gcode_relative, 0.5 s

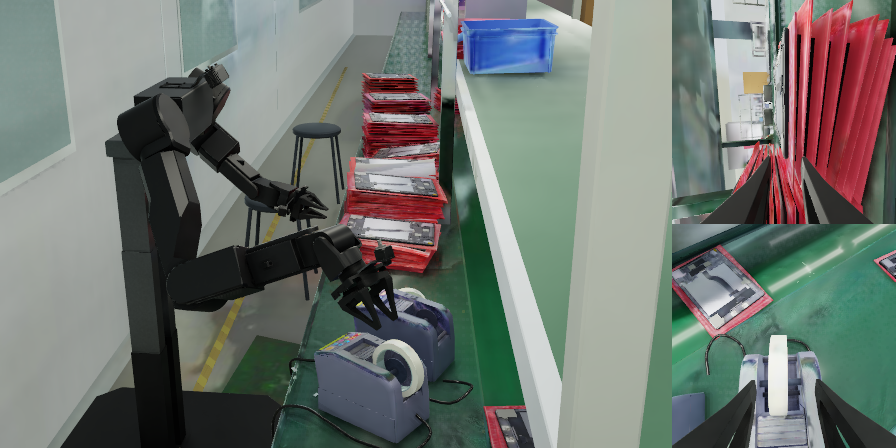R 515 -522 218, 59 -43 -68, -59 -81 0, 46. L 309 350 114, 92 -34 -19, -19 4 -98, 23. Camera 544 -1771 857, -9 94 -34, 100 9 0

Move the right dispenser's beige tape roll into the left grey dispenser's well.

T1 G91 G1 X15.8 Y-12.1 Z-21.8 A-0.3 B0.3 C0.0 S47.6
T2 G91 G1 X0.0 Y0.0 Z0.0 A0.0 B0.0 C0.0 S24.5
